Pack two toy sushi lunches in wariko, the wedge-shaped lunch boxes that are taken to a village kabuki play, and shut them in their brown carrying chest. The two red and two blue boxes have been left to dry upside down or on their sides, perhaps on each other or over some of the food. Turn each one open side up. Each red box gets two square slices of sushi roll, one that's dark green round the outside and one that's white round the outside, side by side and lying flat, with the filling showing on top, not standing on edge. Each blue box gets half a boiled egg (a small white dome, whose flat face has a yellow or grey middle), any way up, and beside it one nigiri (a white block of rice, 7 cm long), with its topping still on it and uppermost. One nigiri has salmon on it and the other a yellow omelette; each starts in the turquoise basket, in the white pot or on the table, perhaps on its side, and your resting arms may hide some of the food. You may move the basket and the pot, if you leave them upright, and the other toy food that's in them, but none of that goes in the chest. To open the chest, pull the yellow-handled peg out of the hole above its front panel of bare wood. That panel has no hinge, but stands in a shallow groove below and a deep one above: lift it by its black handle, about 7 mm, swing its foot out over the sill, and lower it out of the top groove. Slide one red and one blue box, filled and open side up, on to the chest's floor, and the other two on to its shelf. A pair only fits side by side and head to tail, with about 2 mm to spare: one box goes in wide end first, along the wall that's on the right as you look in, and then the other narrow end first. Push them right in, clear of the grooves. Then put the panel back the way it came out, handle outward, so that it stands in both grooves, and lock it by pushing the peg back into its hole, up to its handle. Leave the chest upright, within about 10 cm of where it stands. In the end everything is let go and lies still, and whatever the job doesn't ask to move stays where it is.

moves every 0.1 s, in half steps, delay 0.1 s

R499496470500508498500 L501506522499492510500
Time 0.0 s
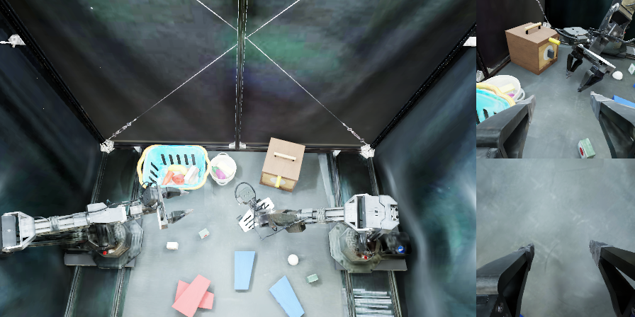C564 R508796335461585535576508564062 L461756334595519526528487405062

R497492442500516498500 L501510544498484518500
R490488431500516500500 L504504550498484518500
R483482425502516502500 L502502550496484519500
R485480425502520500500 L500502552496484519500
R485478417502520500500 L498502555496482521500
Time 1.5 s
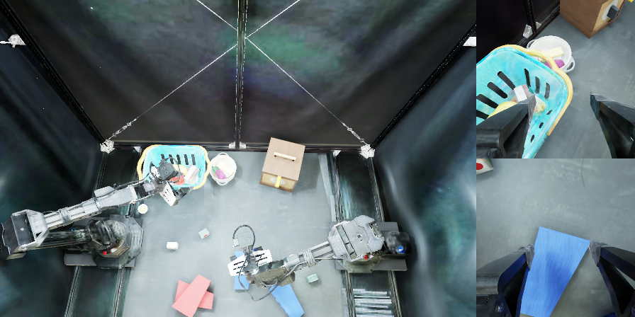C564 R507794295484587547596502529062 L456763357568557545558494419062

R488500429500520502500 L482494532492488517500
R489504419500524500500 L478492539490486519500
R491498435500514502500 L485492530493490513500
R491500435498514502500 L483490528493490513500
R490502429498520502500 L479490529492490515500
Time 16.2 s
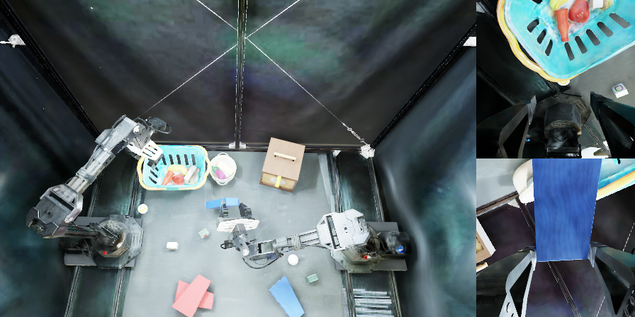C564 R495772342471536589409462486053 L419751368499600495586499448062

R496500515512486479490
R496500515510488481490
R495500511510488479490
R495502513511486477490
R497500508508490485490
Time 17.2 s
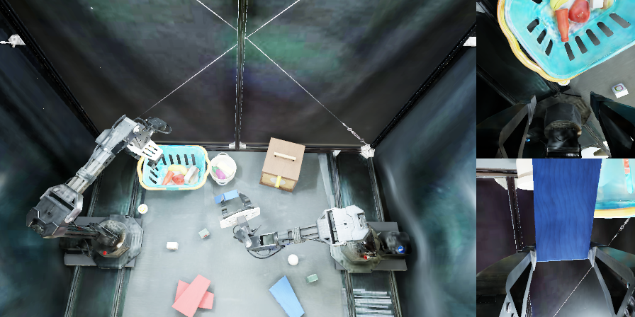C564 R495774349467533589406497466053 L419751368499600495586499448062

R498500498
R498498496
R498498496
R498498496
R498498496
R498498496
R498498496
R498498496
R498498496
R498498496
hold
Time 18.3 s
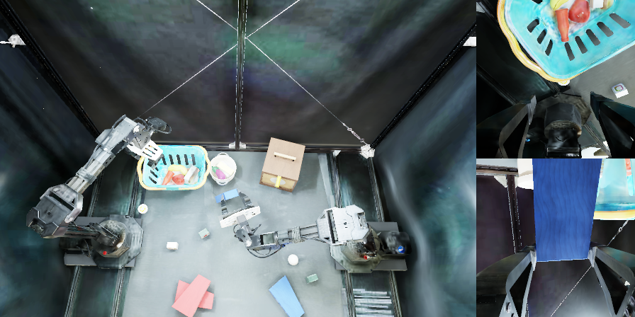C564 R495774350467532589406499465053 L419751368499600495586499448062

hold
R498524498498498498508
R498550496494496499500
R507558473481496492500
R521558451468498484500
R527552435460500482500
R526544427458500485500
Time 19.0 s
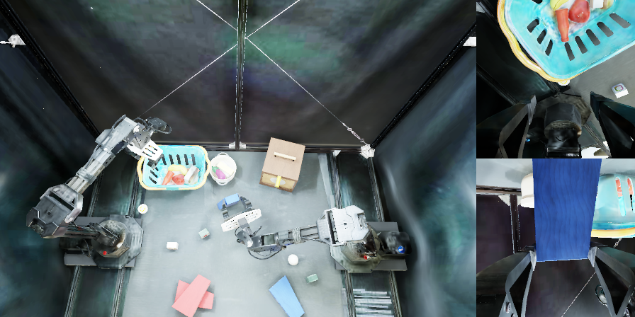C564 R497781345468544584407500464053 L419751368499600495586499448062

R526560427456500483508
R526570427454498481500
R523584435454498481500
R522586449454502481500
R517560472470504487500
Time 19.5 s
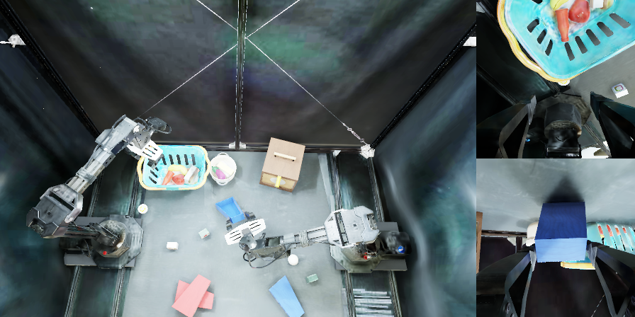C564 R501791330473571565407499462054 L419751368499600495586499448062

R514558482474504487500
R513560486474504487500
R509554489477504489500
R506548495481506492500
R504546496483504492500
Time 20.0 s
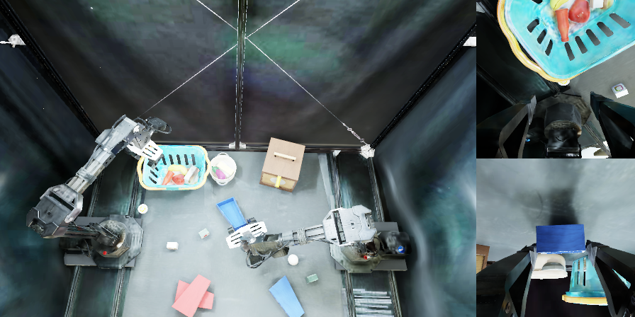C564 R504800325480584551407500462054 L419751368499600495586499448062

R504542498485504494500
R504538500489504493500
R502534500489504495500
R502534498489504495500
R500526500494504497500
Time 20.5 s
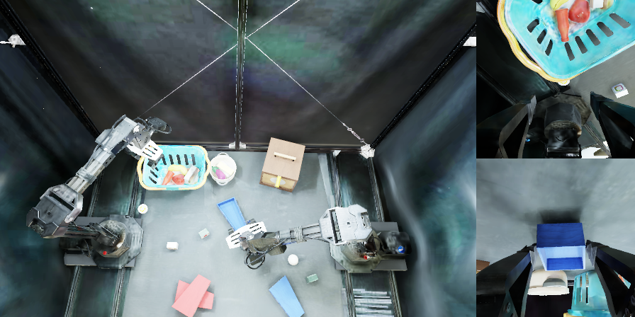C564 R505805324483588544407501462053 L419751368499600495586499448062

R500520502496504496500
R500516504
R498510504
R494504503498502502500
R496504502
